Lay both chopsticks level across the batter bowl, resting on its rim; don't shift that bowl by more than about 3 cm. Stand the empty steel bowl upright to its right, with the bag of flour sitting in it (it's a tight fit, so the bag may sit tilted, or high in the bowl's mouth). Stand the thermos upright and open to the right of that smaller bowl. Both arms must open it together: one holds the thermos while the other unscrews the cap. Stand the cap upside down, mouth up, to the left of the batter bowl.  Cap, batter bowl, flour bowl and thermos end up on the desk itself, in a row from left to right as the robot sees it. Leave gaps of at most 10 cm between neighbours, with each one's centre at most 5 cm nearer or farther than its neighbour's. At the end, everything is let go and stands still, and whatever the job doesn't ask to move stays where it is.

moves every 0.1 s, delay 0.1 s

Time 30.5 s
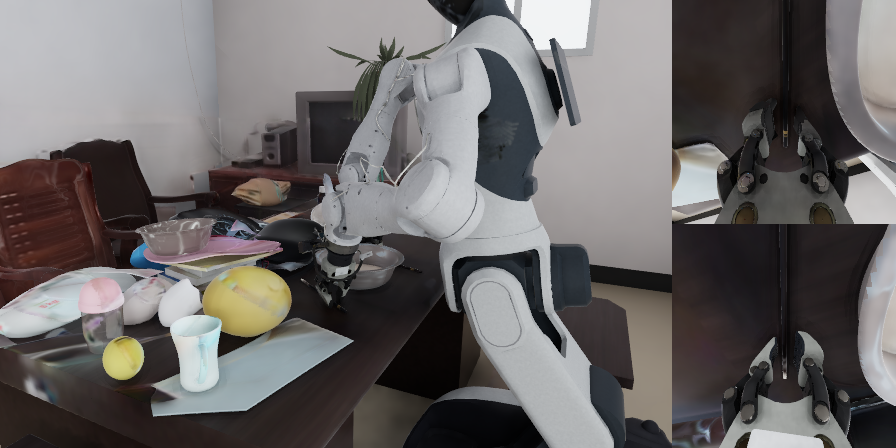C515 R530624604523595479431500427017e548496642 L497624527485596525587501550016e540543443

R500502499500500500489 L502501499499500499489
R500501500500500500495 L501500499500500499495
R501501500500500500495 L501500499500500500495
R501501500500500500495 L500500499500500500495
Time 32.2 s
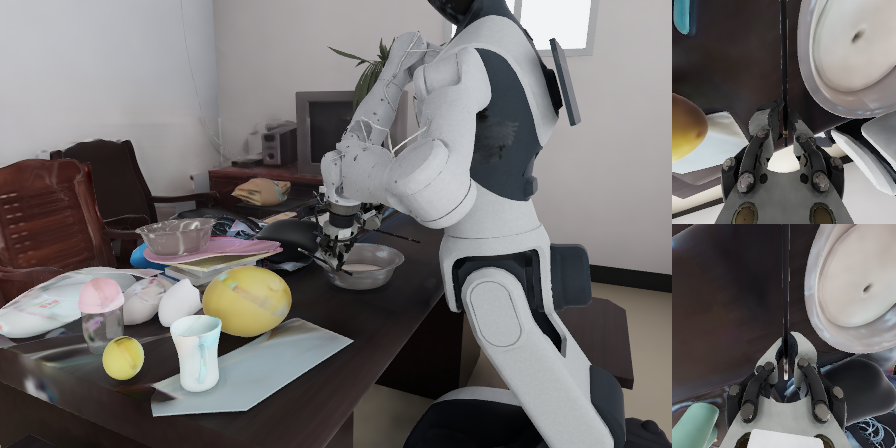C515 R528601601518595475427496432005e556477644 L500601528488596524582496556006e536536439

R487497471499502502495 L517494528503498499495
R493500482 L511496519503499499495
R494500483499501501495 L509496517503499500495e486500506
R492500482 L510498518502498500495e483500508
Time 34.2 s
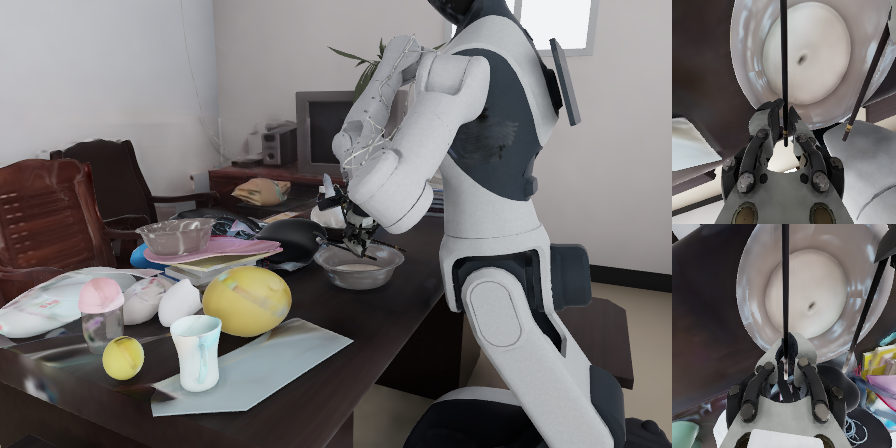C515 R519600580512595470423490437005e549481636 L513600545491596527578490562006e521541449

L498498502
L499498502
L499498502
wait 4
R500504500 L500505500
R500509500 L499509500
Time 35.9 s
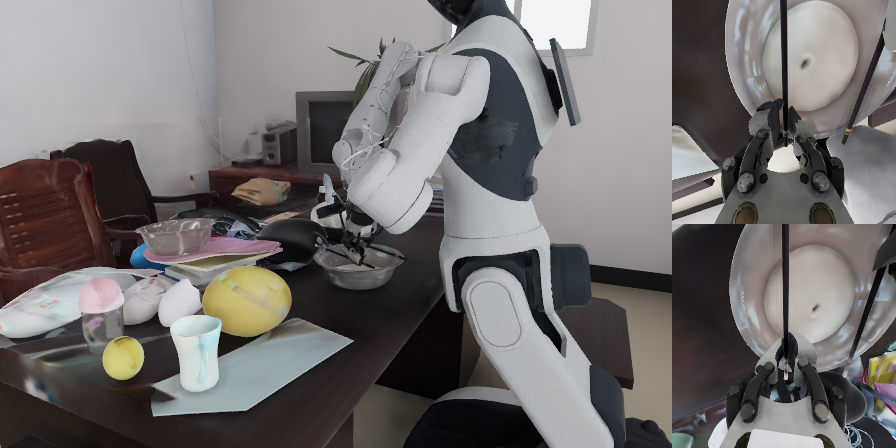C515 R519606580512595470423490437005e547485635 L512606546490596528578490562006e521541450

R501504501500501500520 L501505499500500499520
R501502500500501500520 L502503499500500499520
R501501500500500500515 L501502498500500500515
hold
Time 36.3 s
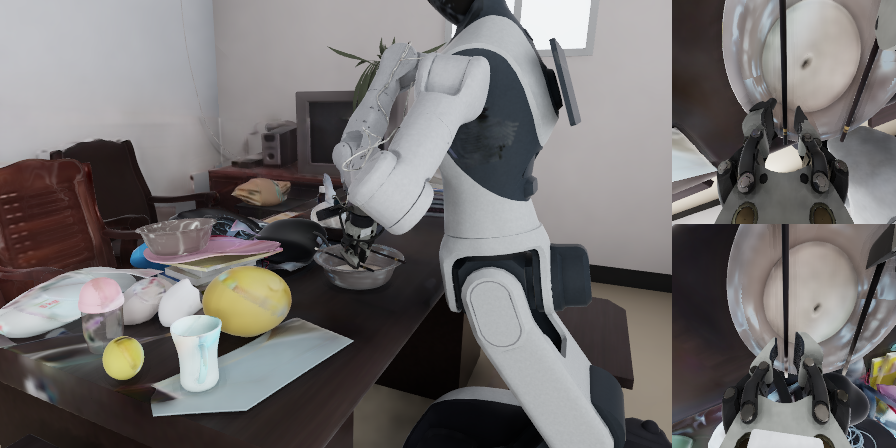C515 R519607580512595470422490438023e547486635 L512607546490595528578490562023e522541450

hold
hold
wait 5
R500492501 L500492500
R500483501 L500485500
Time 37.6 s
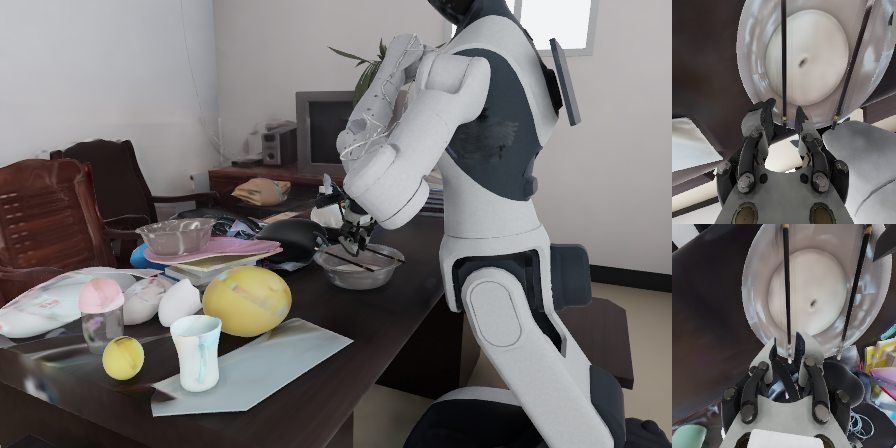C515 R520598582507593465419485443026e553479642 L511597545491596528576489564024e519538448

R513494529490517504511 L475478492502494500500e492478491
R512496529490517504506 L471482492502493501500e494477489
R512497529490517504509e544510542 L470484489501492501505
R511497528489517505506e547513540 L470484490502492500505
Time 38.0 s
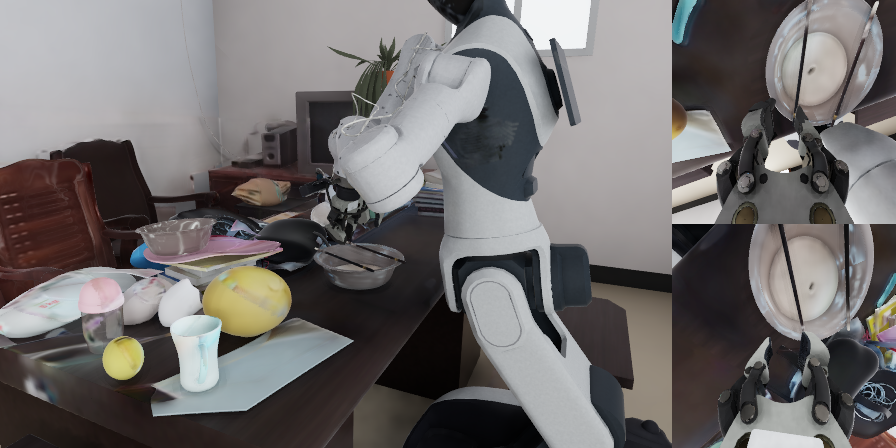C515 R525595593492587452410472465038e567479657 L502589542489595529571487569025e517530445

R511497527489517505509 L470485489502492500505
R512498528489517504506 L471486489502492500500
R511497528489517505509 L471486490502492500500
R511497529489517505506 L471486489501492500500
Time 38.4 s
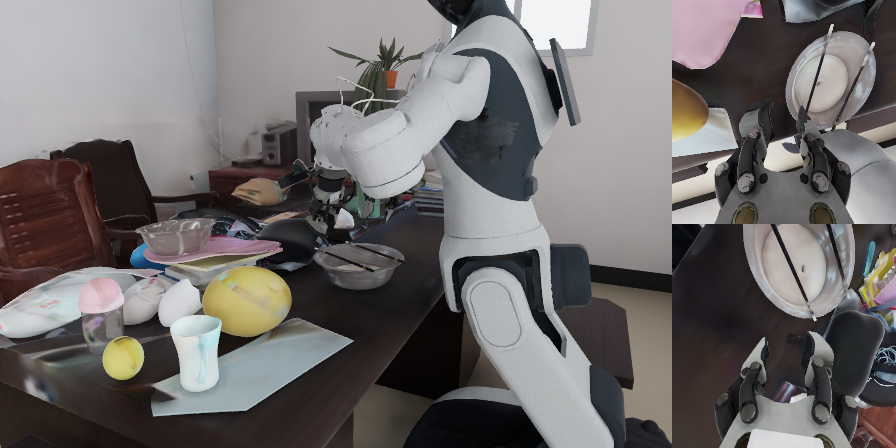C515 R529594604473578443408462491049e586483670 L491582538486594531563484576030e518524441

R511497528489517505508 L471486489501492500500
R509497529490517505506 L471487490502492500500
R509497529489517505509 L471487490502492500505
R509497529489517505506e556522503 L471488490502492499505e497490498
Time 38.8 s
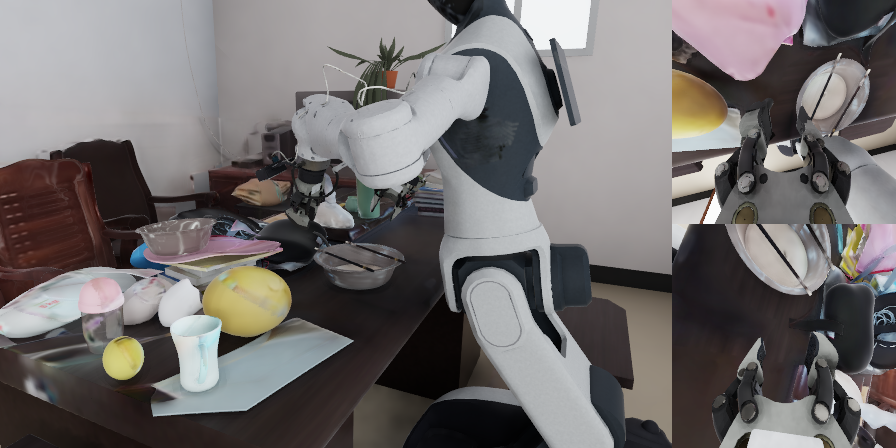C515 R533593614455566440412456518059e606489676 L479577534483593532554482582031e518520440

R509499531490518505508e557524499 L470488490502492499500e496491499
R507497530489518505506 L468488490502491500500
R506497530489517506509 L469488491502492500500
R506497531490517506506 L469489492502492500500
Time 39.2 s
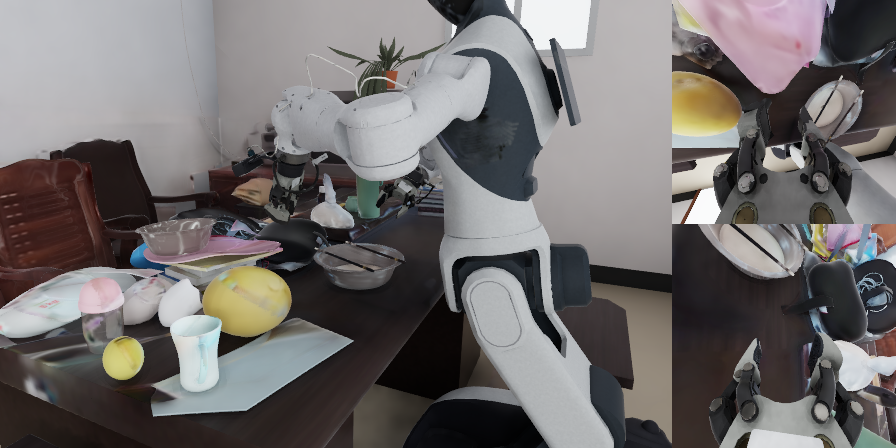C515 R537592624439555443421456542068e625497676 L469573531481593532545479587035e517518440

R507498531490517505508 L468490493502492500505
R507498531490516505506 L469491493502492499505
R508499531491516505509 L469493493503492499500
R508500531491516504506 L468494494503492500500e492500506
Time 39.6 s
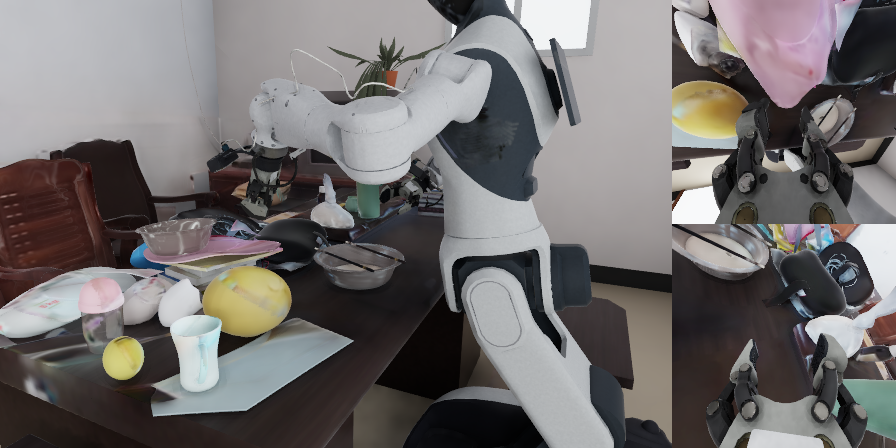C515 R540591638420539454440458568079e633499674 L455569527478592532533476591039e514519442

R509500530490516504508 L469496494502492499500e490499507
R508500530490516505506 L469496494502492499500
R508500530490516505509 L468497495502491499500
R507500530490516505506 L468499496502492499500
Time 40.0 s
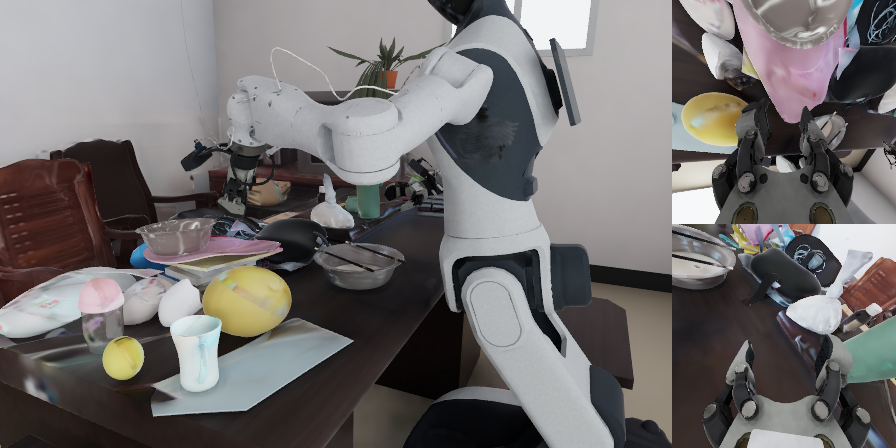C515 R543590648410529467458465584088e634500673 L444567524475591532524473593039e511520445

R507500530490516505509 L468501497503492499506
R507500530490516505506 L468502497503492499506
R507500530490516505508 L469502497502493499505e487500513
R507499530490516505506 L469502497502493499500e486498513
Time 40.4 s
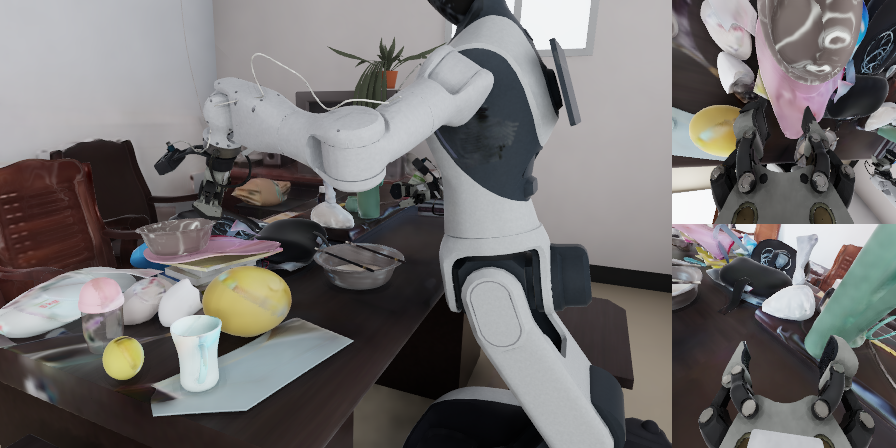C515 R545589661403518486481477595099e638505672 L430567522472590532513470595045e507524450

R505500517494509503500 L481500498501495500500
R504500514495507502506 L483501499501496500500
R504499519494510503505 L481502499501496500500
R505500519494510503500 L481502498501495499500
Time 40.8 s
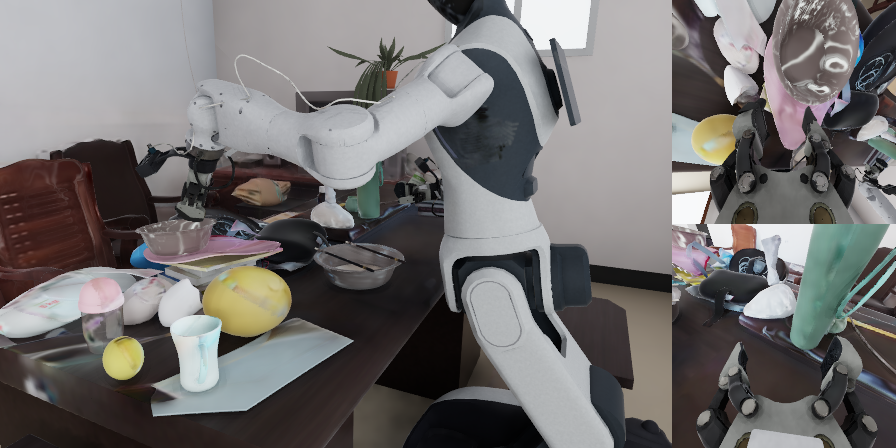C515 R548589671401511502501488599107e640508671 L420568521470590531504468595046e503523455

R503501510496505502500 L489500500
R502500508497504501506 L491500501501498500500
R502499510497505502506 L491501500501498500500e495494503
R502499509497505502500 L491501500e495493503
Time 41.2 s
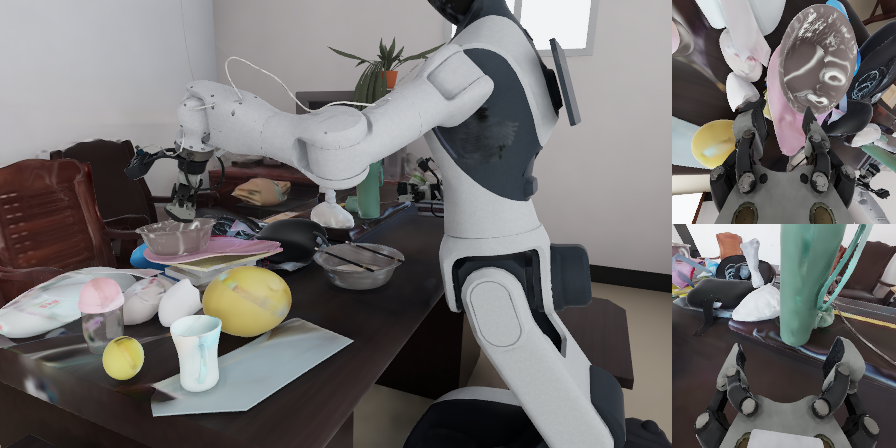C515 R549589676401509510510494599112e640509671 L415568520469590531500467594046e500524458

R502500508497504501500 L492500498500498500500
R502500506498503501500 L493500499
R502500506499503501500 L494501500
R502500506498503501500 L495501500500499499500
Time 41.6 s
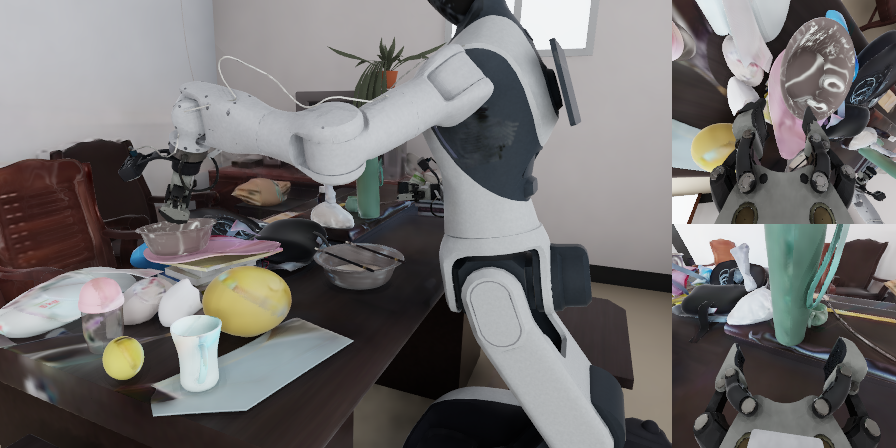C515 R550589678401508515515498599114e641510671 L412569519468589531498467594046e499523459

R501500506498503501500 L495500501501498499500
R501500506498503501500 L495500501
R501499504 L497500500
R500499502
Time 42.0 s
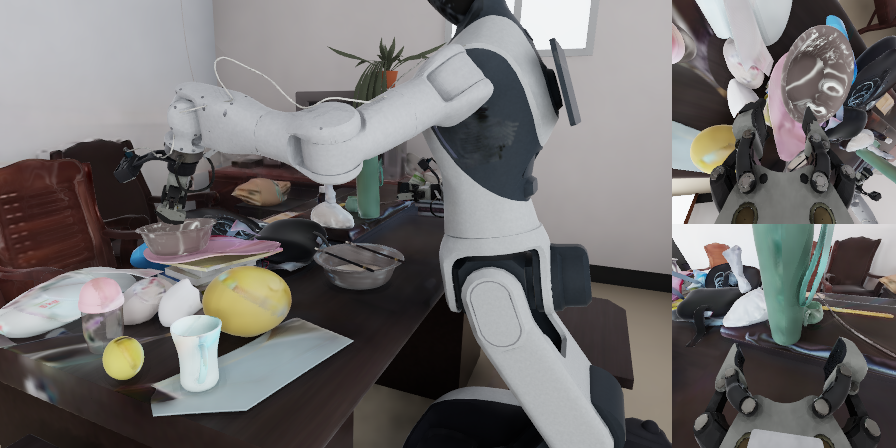C515 R550589680402507519519500598114e641510670 L410569519468589531496466594046e498523460

Le499495499
Le499495499
hold
hold
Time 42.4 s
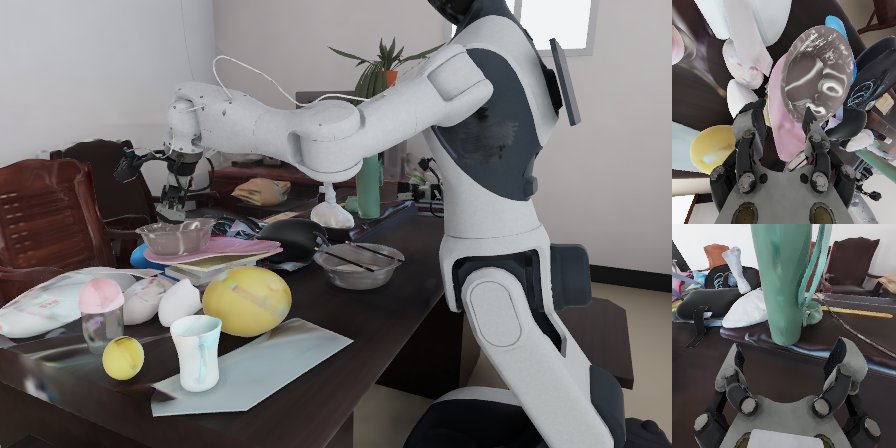C515 R550589681402507519519500598114e641510670 L410569519468589531496466594046e498522460

hold
hold
hold
hold
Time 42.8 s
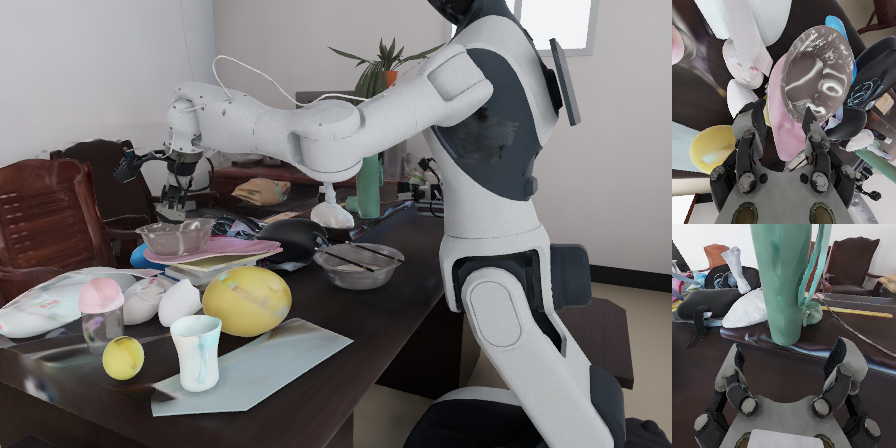C515 R550589681402507519519501598114e641511670 L410569520468589531496466594046e498522460

hold
R494501502 L497504501
R487502503 L495508502
R478502504 L493514505
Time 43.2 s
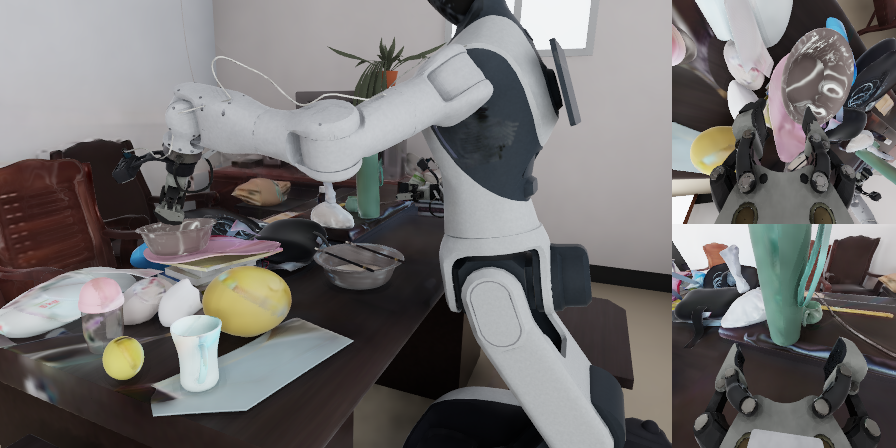C515 R550589681402507519519501598114e641511670 L409569519468589531496466594046e498522460

R472503505 L491519506499500500500
R469502507500501501495 L491522507
R468501507500501501495 L492522509
R471499506 L493520508500500500495
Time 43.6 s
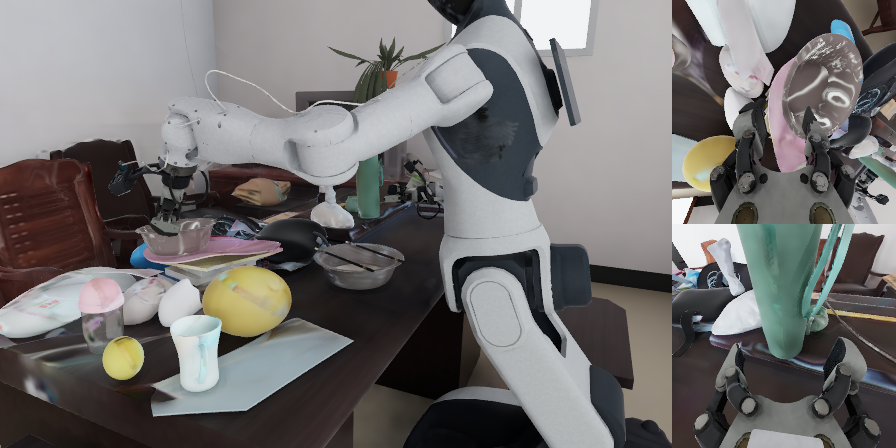C515 R538592683402509519519500598112e644520667 L405577522468590530496467594046e496524466

R475498506 L495517507500500500495
R480499505 L496514506
R488498503 L498508504
R490499502 L499506503
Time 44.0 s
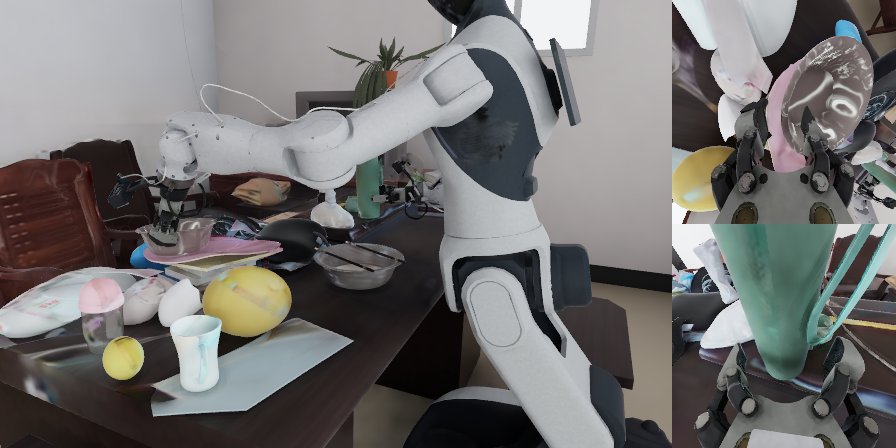C515 R529592685402508519519501598110e644528664 L403583524468590530495467594042e494527470

R490500501 L498507503
R490500501 L498508503
R492500501 L498506503
R494500501 L498504502
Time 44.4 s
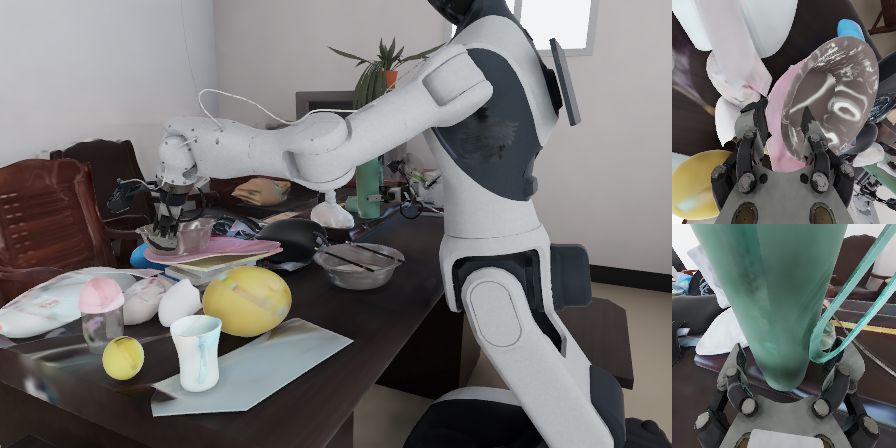C515 R525591686402508519520500598110e644531663 L402586525468590530495467594042e494527471

R494500500 L499504503
R494501499 L499504502
R494501500 L499504503
R495501500 L499504502
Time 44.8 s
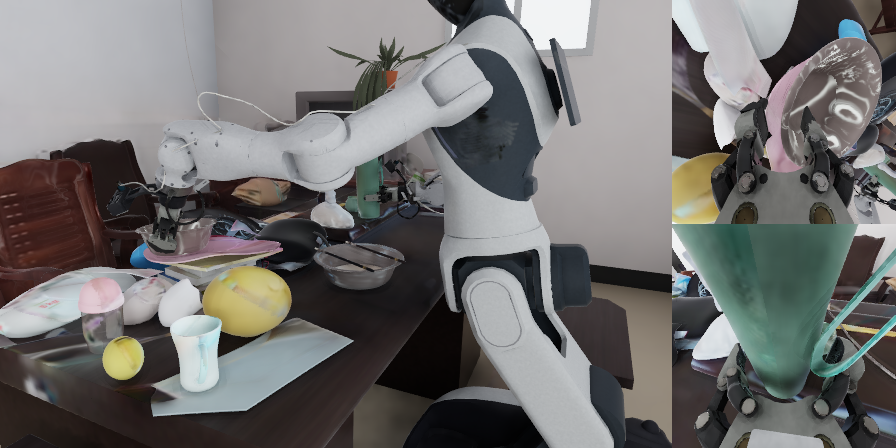C515 R523592686402507519520501598110e643533663 L401587525468590530495467594042e494528473

R497500500500500501460 L500502502500501500460
R499501499500499500460 L500501501500501500460
R500501499500500500460 L500500501500500500472
R500501499501500500460 L501500501500500500492
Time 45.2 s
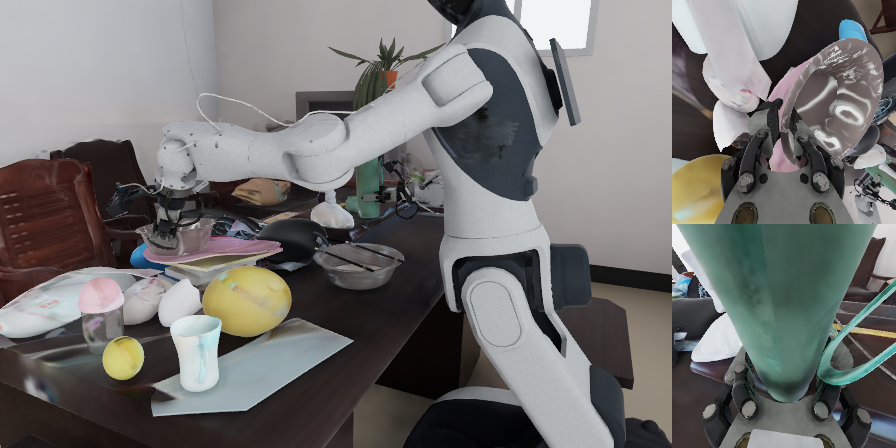C515 R522592687402507519519501598089e642534662 L401588525468590530496466594007e494528473

R500501499501500500460 L501501501500500500495
R500501499500500500460 L501501500500500500495
L501502499500500499495
L501501500
hold
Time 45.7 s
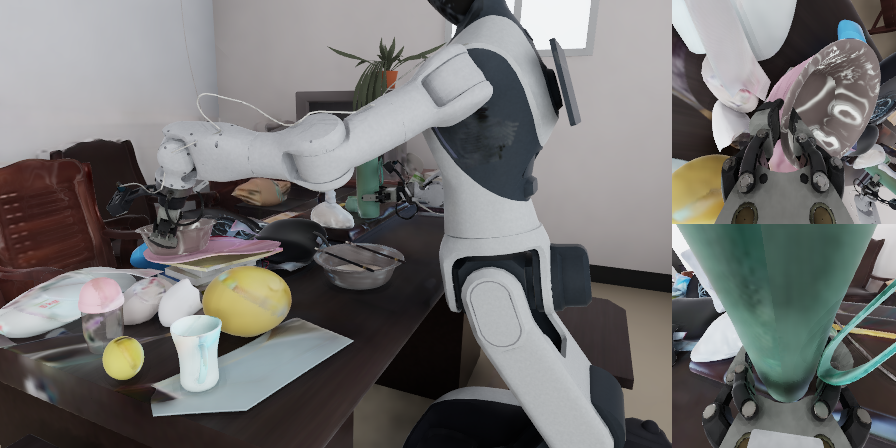C515 R522592687402507519519500598089e642535662 L401588526467589531496466594005e493528473

hold
hold
L503493502500502500495
L506485504500504500495
L509475508500506501495
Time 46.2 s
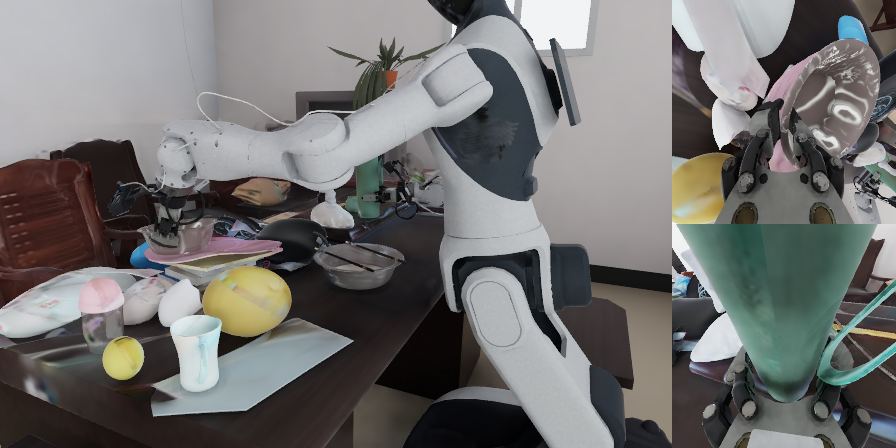C515 R522592687402507519519500598089e642535662 L402587526469590531497467594005e494527473

L510467511501508501495
L516471517502509501495
L520478520502509502495
L525488522502508501495
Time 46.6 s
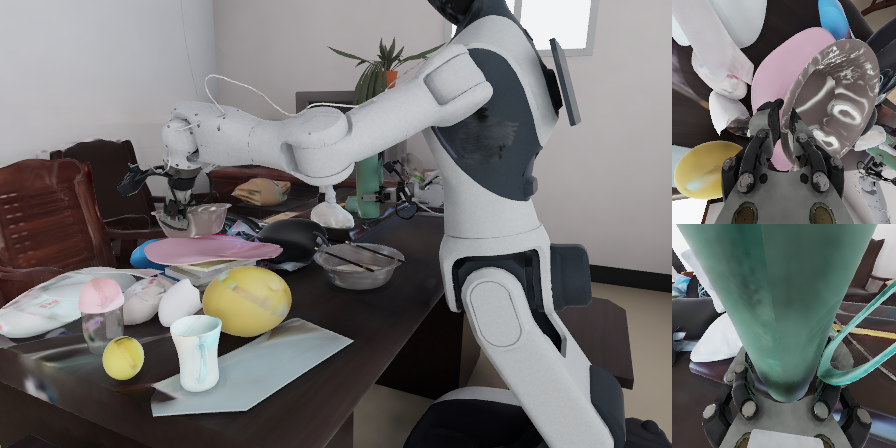C515 R522592687402507519519500598089e642535662 L409578531473590535508466594005e494525469

L526494521502508501495
L527498522501508501495
L526499522501507501495
L526499523502508501495
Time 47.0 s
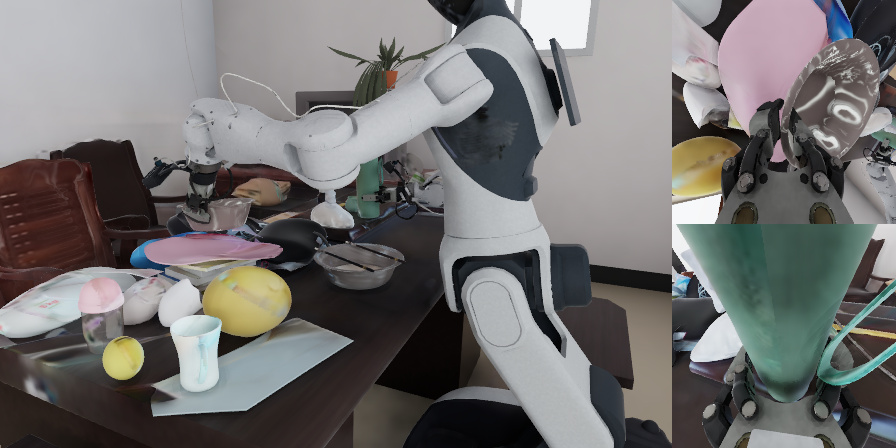C515 R522592687402507519519500598089e642535662 L419577539477589538517465592005e496526466

L527500522502508500495
L527500522501507500495
L527499523501507501495
L527500523501508501495
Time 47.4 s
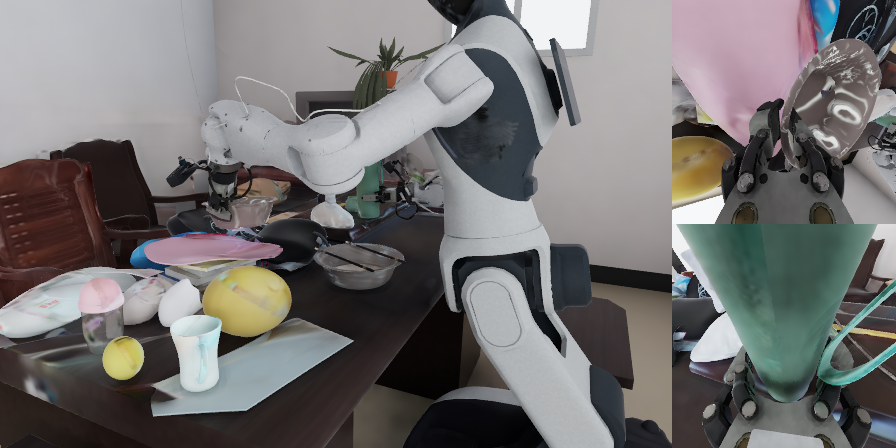C515 R522592687402507519519500598089e642535662 L432577548481589542528464589005e498528465

L527500523502508501495
L527500523502508500495
L528500524501508500495
L528500524501507500495
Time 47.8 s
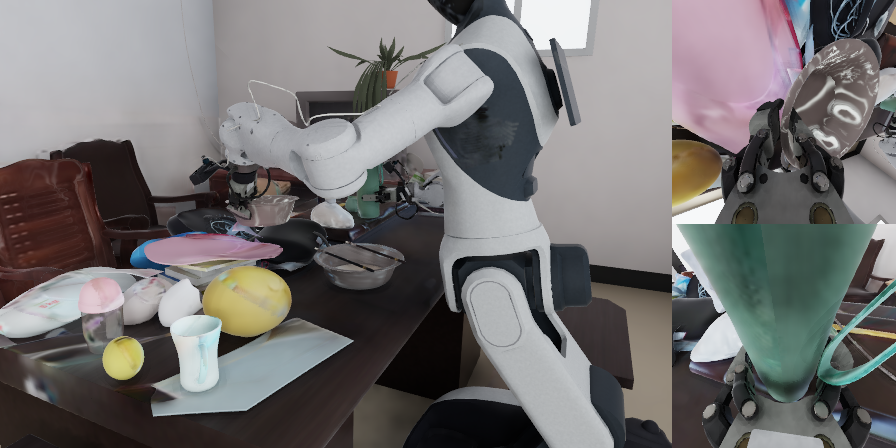C515 R522592687402507519519500598089e642535662 L443578557486588545538463585005e498530465

L528500524502508501495
L528501523502508501495
L528501523501508500495
L528500524501508500495
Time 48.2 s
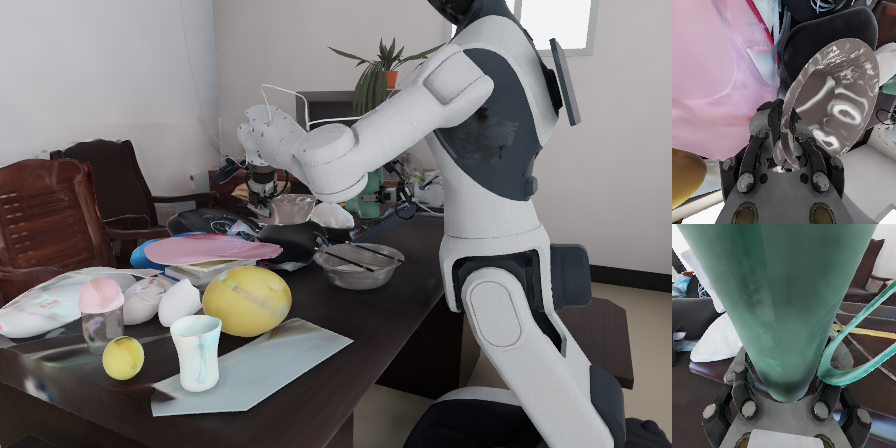C515 R522592687402507519519500598089e642535662 L455580566491588547547462580005e498532468

L527499524502508501495
L527498524502507501495
L527499523502507500495
L528499524502508500495
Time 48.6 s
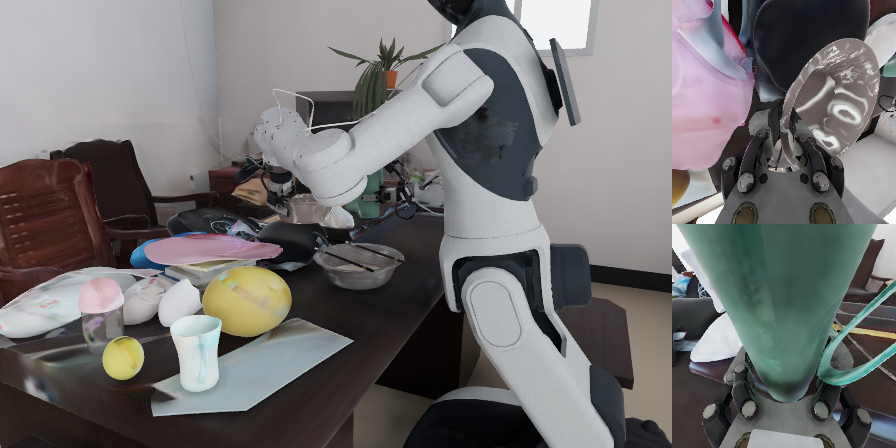C515 R522592687402507519519500598089e642535662 L466581575496587548555461574005e498535472

L527499524502508501495
L528498524502508501495
L528499524501508501495
L527499524501508501495
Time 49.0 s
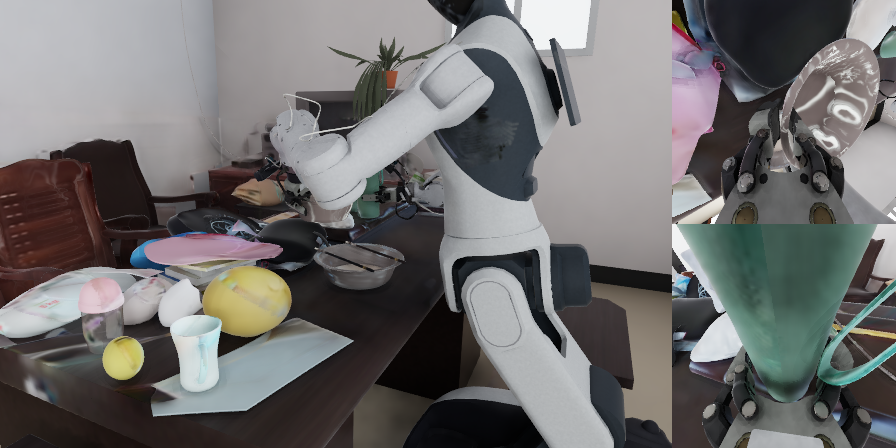C515 R522592687402507519519500598089e642535662 L478582584502587549563461567005e497537477

L528498524502508500495
L527498524502508500495
L527499524502508500495
L527501524502508500495
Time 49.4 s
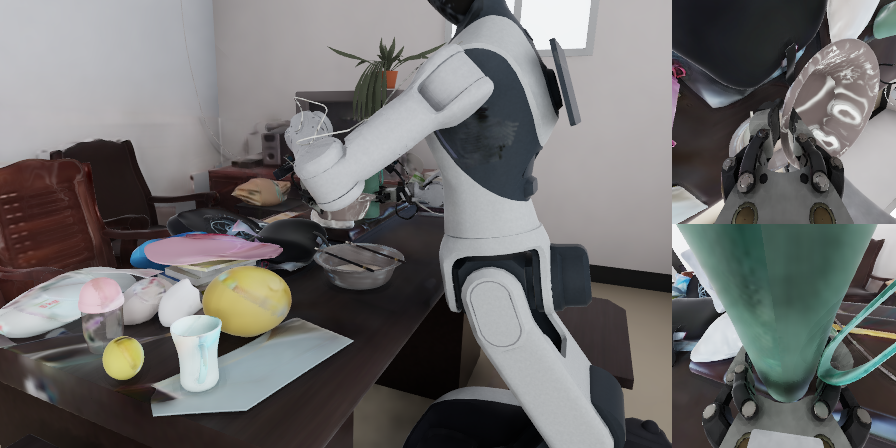C515 R522592687402507519519500598089e642535662 L490583593507586550570460559005e497540484

L527502523501508501495
L527504523501508501495
L526505523502508500495
L525508523502508500495
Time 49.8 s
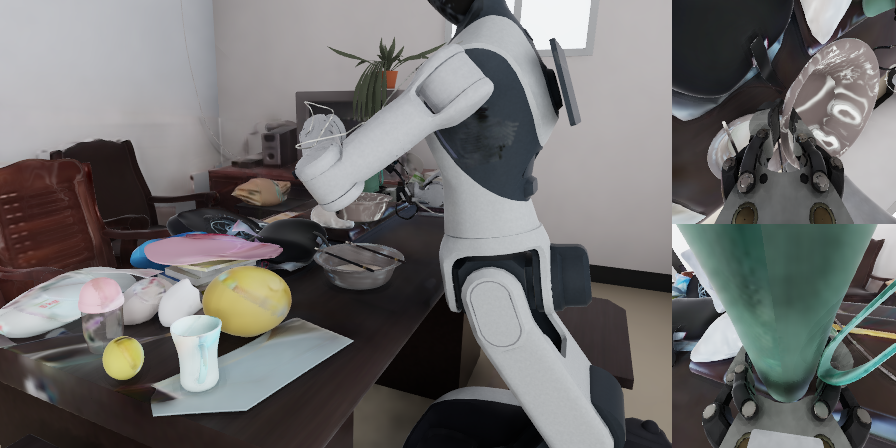C515 R522592687402507519519500598089e642535662 L500585601512586549576460552005e497542491

L524510523502508500495
L523514522502508500495
L522516521501508501495
L521520519501508500495
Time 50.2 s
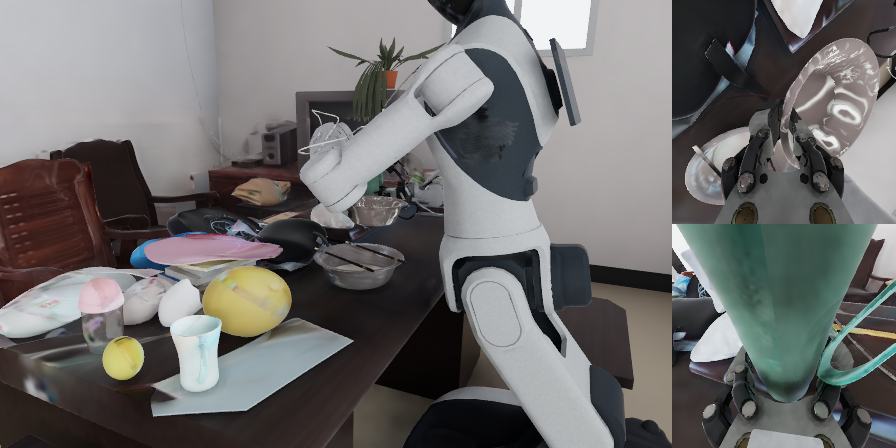C515 R522592687402507519519500598089e642535662 L511591610519585549582459540005e499545500

L519522518502508500495
L515523515501506500495
L514519513500505499495
L511514511501504500495
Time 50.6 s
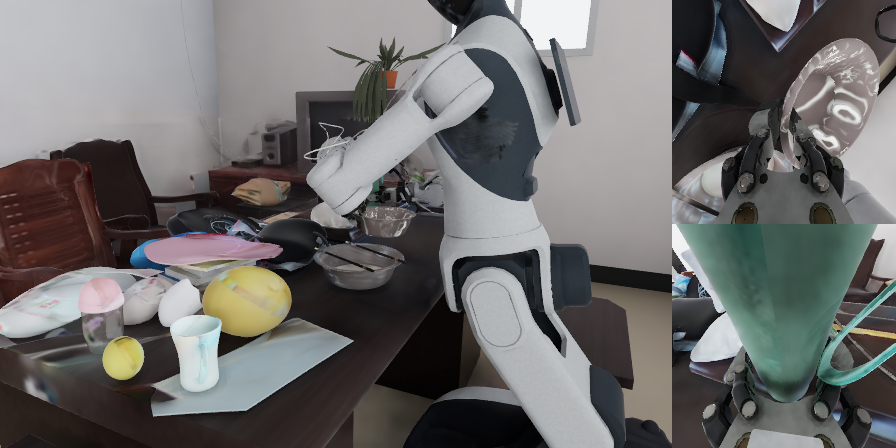C515 R522592687402507519519500598089e642535662 L519600616524585547586459531005e502547507

L505507507
L505506506501502500495
L505506507501503500495
L505506507
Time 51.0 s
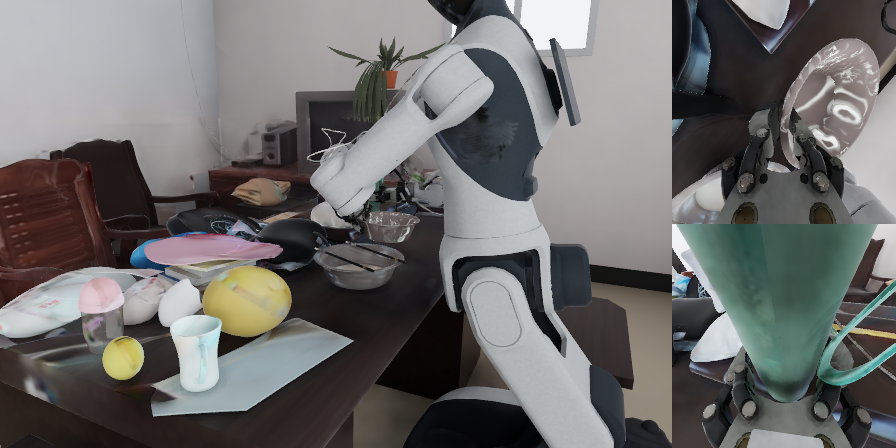C515 R522592687402507519519500598089e642535662 L521605619525585547587459527005e503549510

L504504506501501499495
L503503505501502499495
L503503504
L503503505
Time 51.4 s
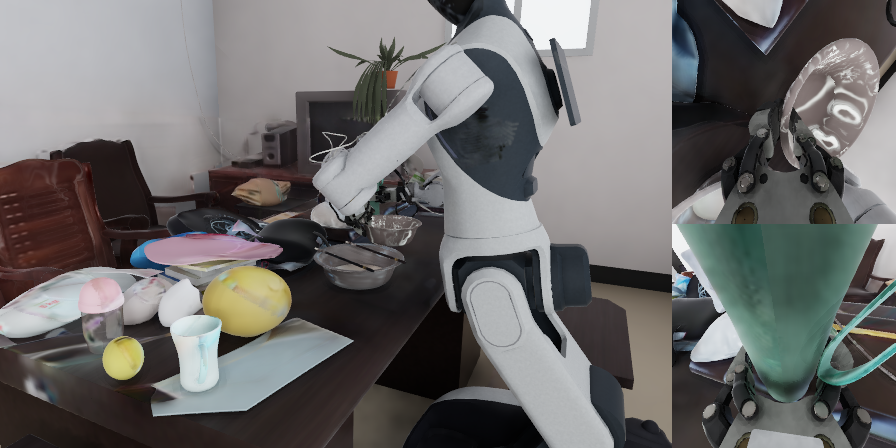C515 R522592687402507519519500598089e642535662 L523607620527584546587458525005e504549512

L503502505501501500495
L503502504
L501500504
L500498503
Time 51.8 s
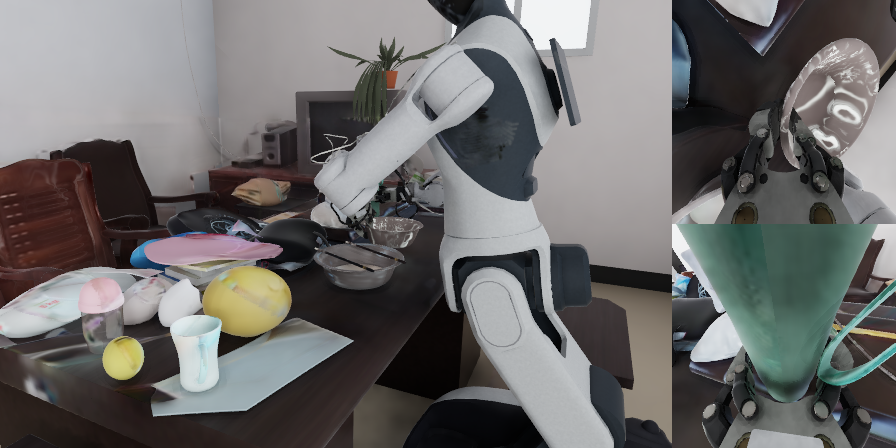C515 R522592687402507519519500598089e642535662 L524609621528585546588458524005e505549514

L500498502
L500497502
L499498502
L499498502
L499498502
L500498501
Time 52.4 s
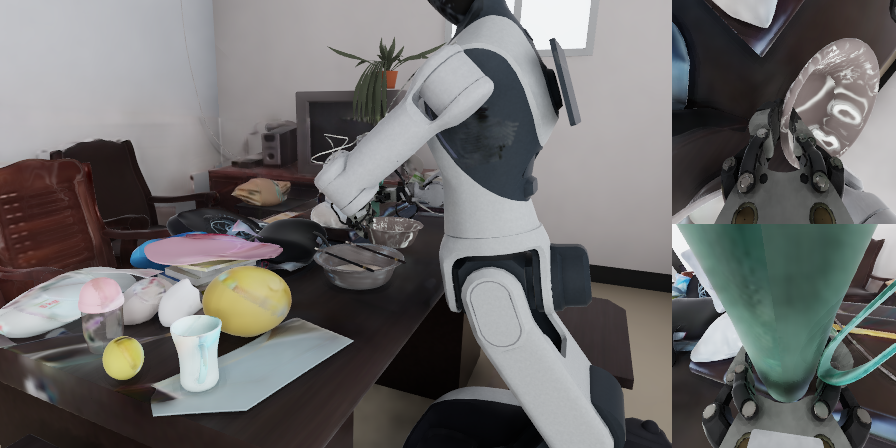C515 R522592687402507519519500598089e642535662 L524609622528584546588458524005e505549514

L500498501
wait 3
L499503500
L499507500
L500511500
L502511499
L503510498
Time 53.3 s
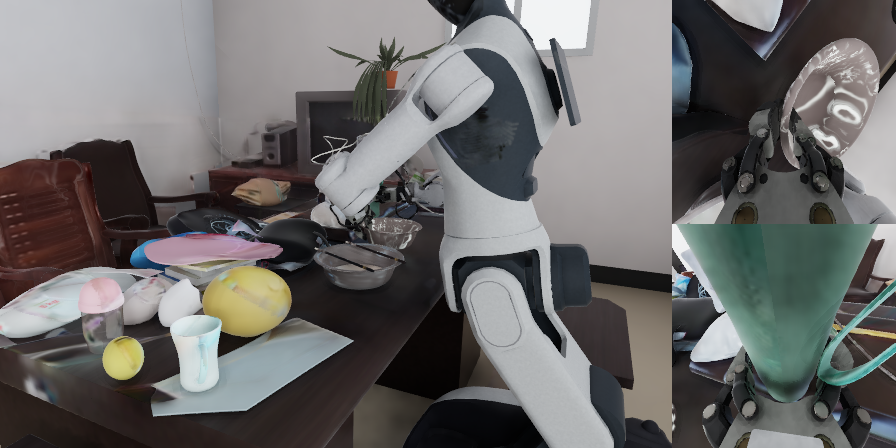C515 R522592687402507519519500598089e642535662 L524611622527584547587458524005e506550514

L502509499
L502508499
L502508499
L502508499
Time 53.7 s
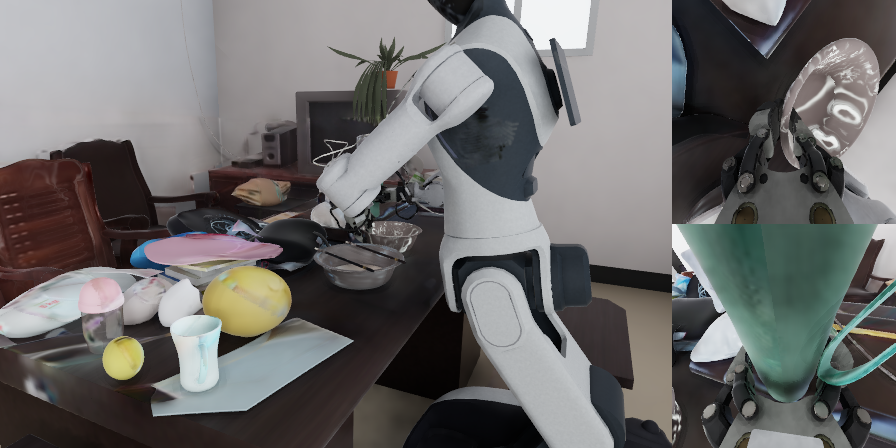C515 R522592686402507519519500598089e642535662 L524614622527584547587458524005e507550514

L502506499500501500530
L502503498500501500530
L502502498500501500522
L502503498499500500505
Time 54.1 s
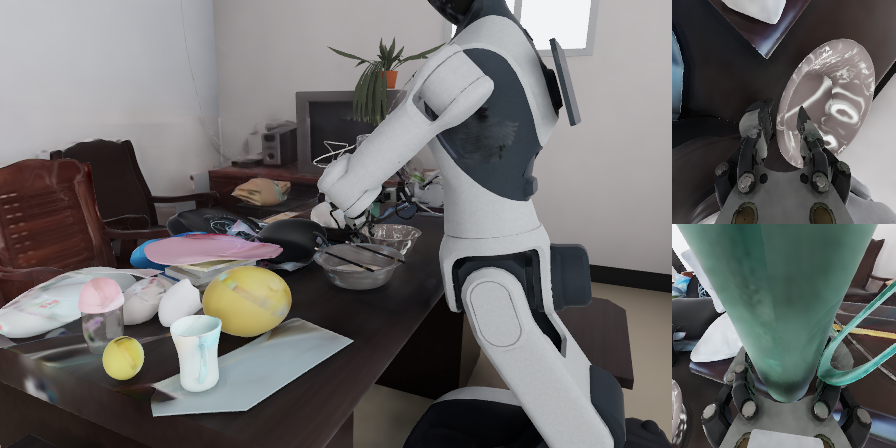C515 R522592686402507519519500598089e642535662 L524614623528584547588458523030e507551514

L501503498
L501503498
L501503498
L501502499
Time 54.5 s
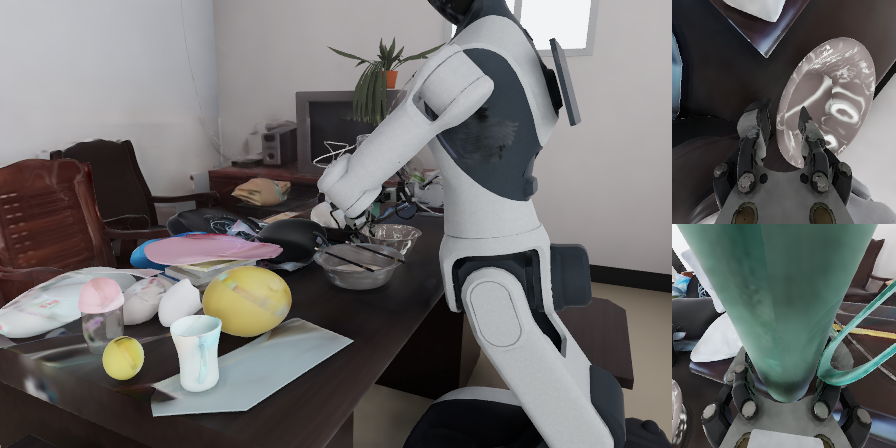C515 R522592686402507519519500598089e642535662 L524615622528584547588458523034e507551514

hold
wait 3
R501496500 L498492497
R502492499 L497484495
R504485498 L493473494
